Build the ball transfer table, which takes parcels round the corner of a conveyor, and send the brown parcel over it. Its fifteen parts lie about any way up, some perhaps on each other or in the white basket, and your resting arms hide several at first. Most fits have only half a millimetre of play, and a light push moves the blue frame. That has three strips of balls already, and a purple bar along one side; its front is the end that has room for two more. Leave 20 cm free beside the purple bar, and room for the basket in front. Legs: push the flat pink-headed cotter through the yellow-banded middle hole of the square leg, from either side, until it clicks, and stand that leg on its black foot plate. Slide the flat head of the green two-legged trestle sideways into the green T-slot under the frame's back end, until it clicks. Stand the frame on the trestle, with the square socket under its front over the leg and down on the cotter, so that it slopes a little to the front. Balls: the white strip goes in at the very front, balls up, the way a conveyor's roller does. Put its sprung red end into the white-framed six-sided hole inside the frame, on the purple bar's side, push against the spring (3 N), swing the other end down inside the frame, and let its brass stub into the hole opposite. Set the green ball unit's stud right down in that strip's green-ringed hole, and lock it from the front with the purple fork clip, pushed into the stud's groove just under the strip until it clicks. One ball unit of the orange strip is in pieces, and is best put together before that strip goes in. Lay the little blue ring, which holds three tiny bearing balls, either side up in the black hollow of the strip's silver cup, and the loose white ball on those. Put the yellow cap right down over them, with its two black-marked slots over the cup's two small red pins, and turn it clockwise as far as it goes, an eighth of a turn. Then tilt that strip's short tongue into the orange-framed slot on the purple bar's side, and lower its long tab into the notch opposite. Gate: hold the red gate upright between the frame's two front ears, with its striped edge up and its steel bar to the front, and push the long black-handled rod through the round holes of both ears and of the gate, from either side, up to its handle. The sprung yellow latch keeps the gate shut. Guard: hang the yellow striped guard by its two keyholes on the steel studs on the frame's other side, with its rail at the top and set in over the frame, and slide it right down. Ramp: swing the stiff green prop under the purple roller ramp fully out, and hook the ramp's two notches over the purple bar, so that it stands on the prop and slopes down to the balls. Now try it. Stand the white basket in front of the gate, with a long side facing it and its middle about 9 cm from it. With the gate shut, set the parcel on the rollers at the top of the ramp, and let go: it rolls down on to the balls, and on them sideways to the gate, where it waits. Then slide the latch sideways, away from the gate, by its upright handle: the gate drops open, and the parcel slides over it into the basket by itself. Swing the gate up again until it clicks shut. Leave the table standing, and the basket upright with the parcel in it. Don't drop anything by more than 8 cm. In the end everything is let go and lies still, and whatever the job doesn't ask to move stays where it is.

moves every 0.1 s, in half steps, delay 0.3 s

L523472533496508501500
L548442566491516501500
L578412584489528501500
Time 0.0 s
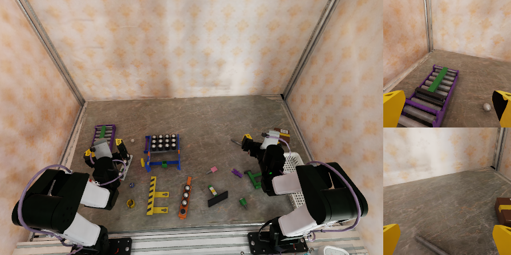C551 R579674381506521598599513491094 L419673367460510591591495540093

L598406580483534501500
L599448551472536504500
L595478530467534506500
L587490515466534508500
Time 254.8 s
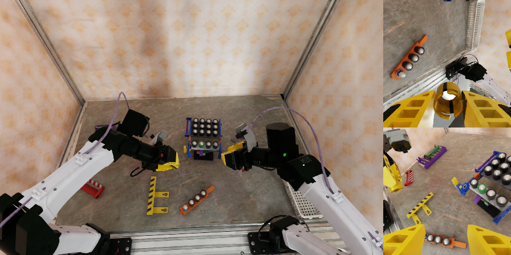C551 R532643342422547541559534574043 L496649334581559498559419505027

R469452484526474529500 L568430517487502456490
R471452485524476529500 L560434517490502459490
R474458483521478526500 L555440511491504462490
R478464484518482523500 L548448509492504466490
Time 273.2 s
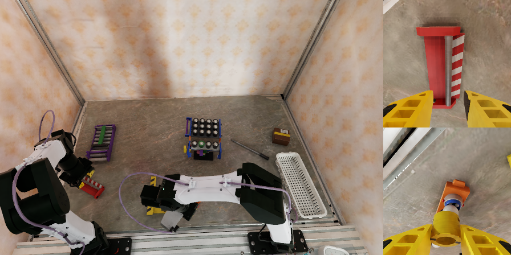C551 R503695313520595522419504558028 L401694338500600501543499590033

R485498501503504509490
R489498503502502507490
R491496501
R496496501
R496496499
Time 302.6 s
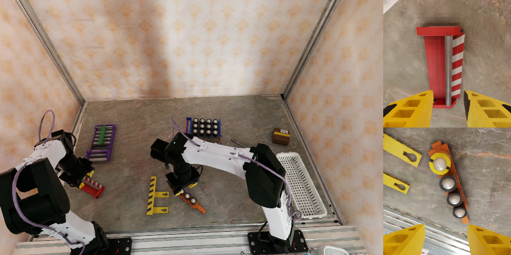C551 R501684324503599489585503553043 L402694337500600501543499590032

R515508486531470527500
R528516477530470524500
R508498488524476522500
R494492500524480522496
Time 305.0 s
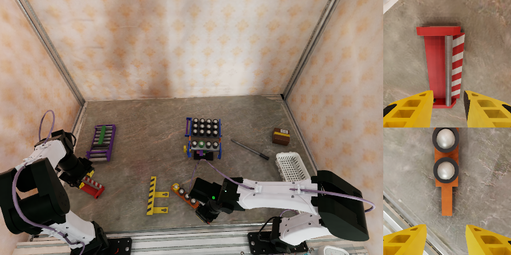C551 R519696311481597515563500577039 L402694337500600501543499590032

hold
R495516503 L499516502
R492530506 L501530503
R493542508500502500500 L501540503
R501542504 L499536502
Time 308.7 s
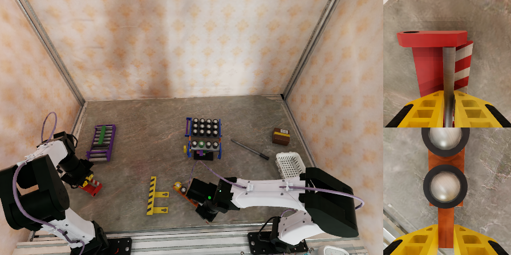C551 R519699312485598515563497578014 L402697337501600498543501590009

R491488501 L499490504
hold
hold
hold
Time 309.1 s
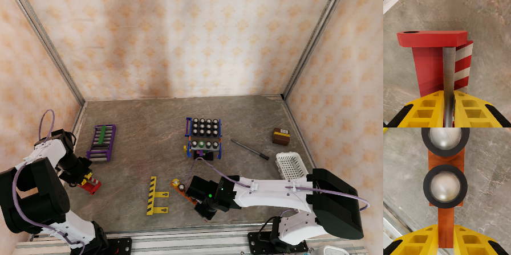C551 R517695313481597517563499578014 L402694338501600500544500590009

hold
R487464527501494498490 L519470531500504500492
R476426555500488494490 L539440561500506500492
R476410570502484492490 L554432574500508500492
R488428565500480487490 L558454562
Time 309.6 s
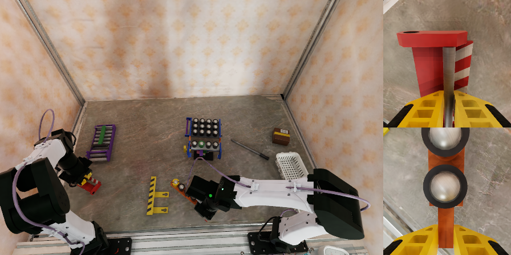C551 R517694313481597517562499578014 L402693338501600500544500590009

R513462546495476477490 L560482536487500496492
R524492524491478474490 L543500516483498495492
R522488530493478477490 L546502521486498498492
R519478538493476481490 L552504527490498499492
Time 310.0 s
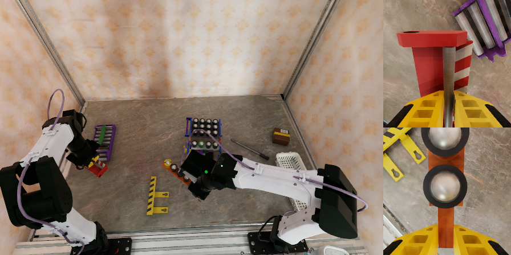C551 R510676327477595522559496580014 L412681352499600505550496586009

R515466553493476483490 L568504538490502499492
R512478542494480486490 L551508531492500499492
R517486539492478485490 L550516528492498499492
R525490540491476482490 L555524524491498501492
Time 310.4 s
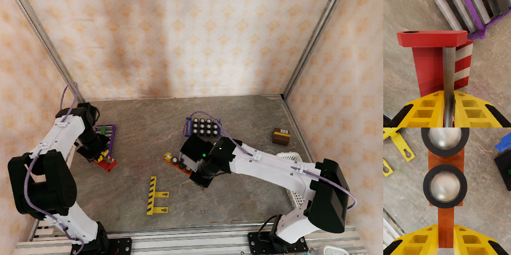C551 R513669335482596520553492584014 L422678357500600503553498585009

R529482555490474484490 L567528532491500501492
R522488543492478487490 L555526526493500502492
R525494541489476488490 L551532525493498502492
R531498541488474486490 L554538521493498502492
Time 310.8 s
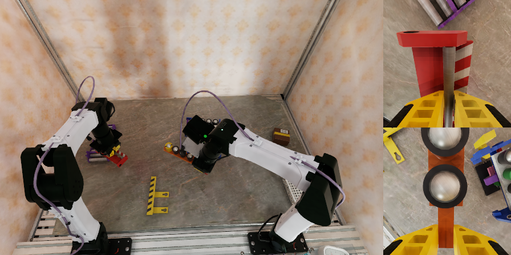C551 R515663343484597520547489588014 L430678361501600502554498584009

R535496553487470488490 L564546529495500503492
R530502543489476488490 L553542523
R534510538487474489490 L551546525
R538514539485472489490 L552552527501498503492
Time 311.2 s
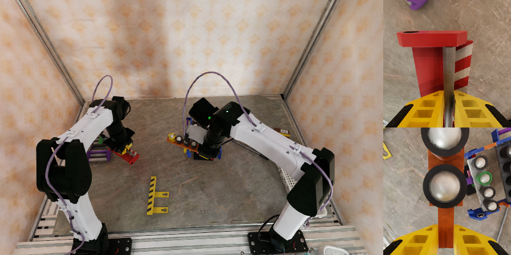C551 R519657353487597520540487591014 L441681364500600500556500583009

R545516550484470491490 L563560533501500503492
R535518541485476493490 L554554530
R539526536485474493490 L550560527
R540532534483472495490 L548566522504498501492
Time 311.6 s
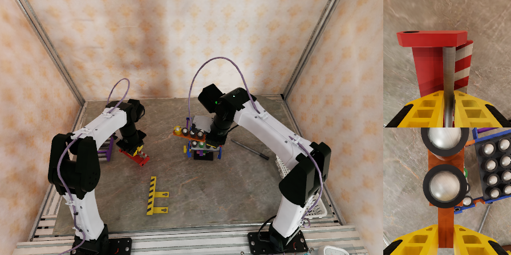C551 R527654364490598519530485594014 L452687365500600497558503581009

R547536542483470495490 L557578518504500501492
R539536536482476496490 L546572513
R536546526482476496490 L525556508
R526552517484476499490 L500542506
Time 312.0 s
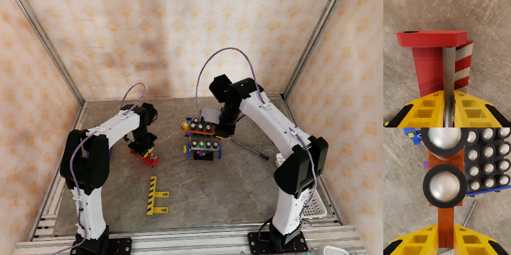C551 R534654371491598517522485596014 L460692367500600498559502580009

R523554514483478501490 L491536503497496503492
R521556513482482503490 L489536501497496503492
R518558510480484502490 L489536501496498505492
R505554504482486503490 L489536501496498505492
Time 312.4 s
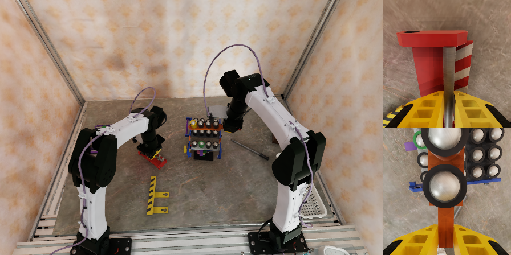C551 R542656378493598516513485598014 L466695368500600500561500579009

R496556499484490503490 L488532498496498505492
R490554497486492506490 L488522498
R490560497486494506490 L491510501
R490558497486494506490 L494502505
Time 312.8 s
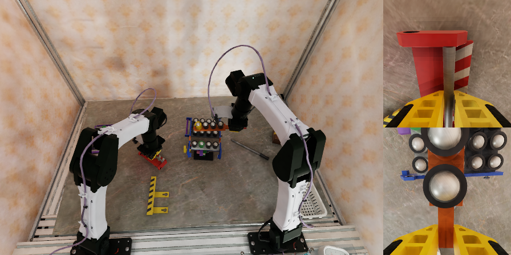C551 R546658380494599514509487599014 L466698368500600499560501580009

R490558497487496506490 L497500503
R490556497487496506490
R490550497487498506490
R490542497487498506490
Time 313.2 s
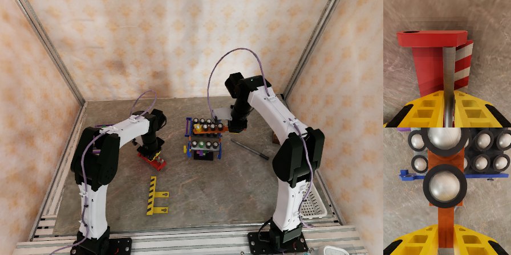C551 R546661380494599513507488599014 L465700368499600498560502580009

R491538495487498506490
R492538493487498506490
R492538493487498506490
R492538493487498506490
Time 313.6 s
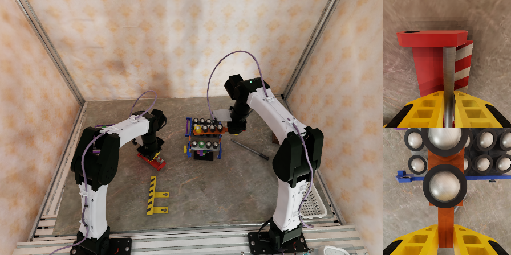C551 R546663380494599513507488599014 L465700368498600499560502580009

R494534492488498505490
R493526496491498503490
R495516496493498502490
R499506497
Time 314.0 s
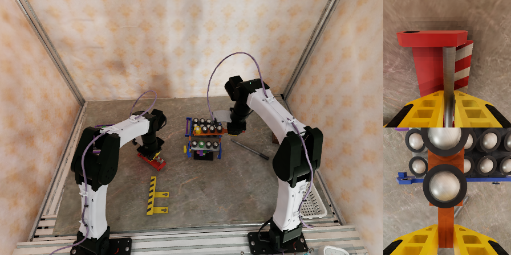C551 R546665380492599510507490599014 L465700368498600499560502580009

hold
hold
hold
hold
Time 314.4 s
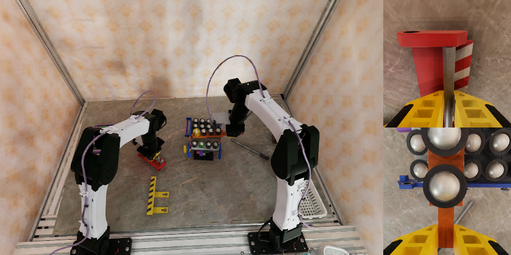C551 R545668379491599507506494600014 L465700368498600499560502580009

hold
R499498497 L500504500
R497496497 L500510500
R495496496 L500516500
R493496496 L500520500
R493496496 L502516501
R493496496 L502512501
R495496496 L501508503
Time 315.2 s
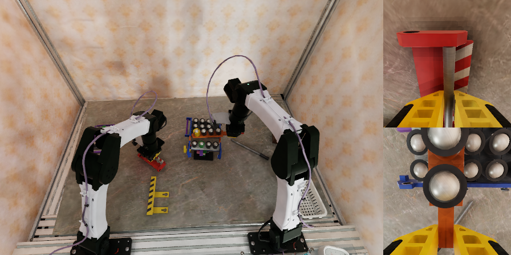C551 R545668379491599507506494600014 L464701368498600498560503580009

R497496497 L501508503
R497496497 L501508503
R497496497 L501506503
R496496499 L501502503
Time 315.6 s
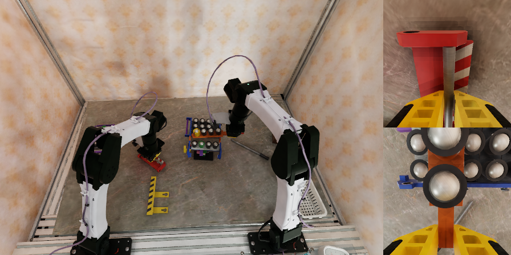C551 R545668379491599507506494600014 L464702368498600498560503580009

R498496499
R499496497
R498496499
R498496499
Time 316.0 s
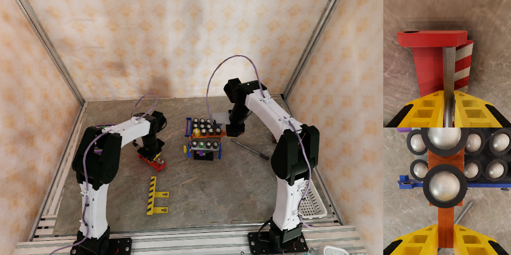C551 R545668379491599507506494600014 L465703368498600498560502580009

R498496499
R498496499
hold
hold
